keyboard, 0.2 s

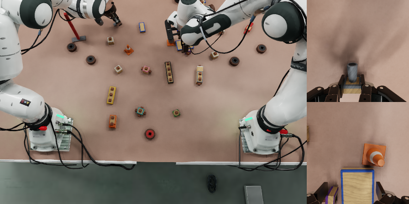R 159 1103 703, 2 100 -1, -16 1 99, 89. L -210 1107 868, 23 96 14, -52 0 85, 32. Camera 1123, 0 95 31, 100 0 0

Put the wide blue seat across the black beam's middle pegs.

R> f1 L> x31
